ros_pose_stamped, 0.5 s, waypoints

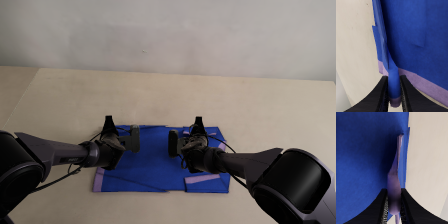R 381 -101 44, 67 -17 -73, 74 4 67, 12. L 361 218 49, 63 30 -71, -73 -6 -68, 12. Camera 9 -12 708, 58 4 -81, 7 -100 0
right_pose: {position: {x: 0.3808, y: -0.1007, z: 0.0443}, orientation: {x: 0.666, y: 0.649, z: 0.194, w: 0.313}}
right_gripper: {position: 0.0119}
left_pose: {position: {x: 0.3606, y: 0.2177, z: 0.0492}, orientation: {x: -0.711, y: 0.593, z: -0.159, w: 0.343}}
left_gripper: {position: 0.0119}

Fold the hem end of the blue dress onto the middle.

right_pose: {position: {x: 0.3670, y: -0.1026, z: 0.0607}, orientation: {x: 0.670, y: 0.644, z: 0.195, w: 0.312}}
right_gripper: {position: 0.0361}
left_pose: {position: {x: 0.3393, y: 0.2207, z: 0.0790}, orientation: {x: -0.728, y: 0.578, z: -0.157, w: 0.332}}
left_gripper: {position: 0.0361}
